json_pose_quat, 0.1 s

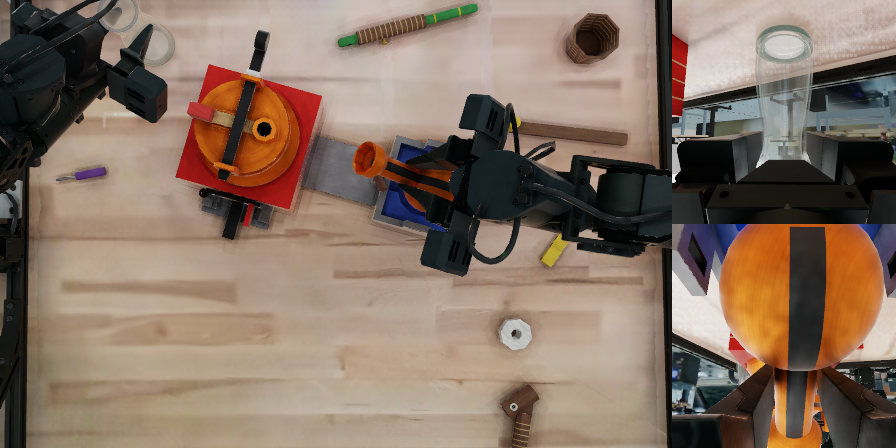R 79 -77 134, 23 71 -66, -96 29 -1, 23. L 266 256 99, 77 -44 -46, 50 87 1, 39. Camera -4 4 865, 4 1 -100, -1 -100 -1
{"right": {"position": [0.079, -0.077, 0.134], "rotation": [0.333, -0.545, 0.731, 0.239], "gripper": 0.023}, "left": {"position": [0.266, 0.256, 0.099], "rotation": [0.504, 0.223, 0.825, -0.129], "gripper": 0.039}}

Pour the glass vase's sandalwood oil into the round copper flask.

{"right": {"rotation": [0.332, -0.546, 0.731, 0.239], "gripper": 0.000}, "left": {"position": [0.265, 0.256, 0.097], "rotation": [0.502, 0.223, 0.826, -0.129], "gripper": 0.053}}
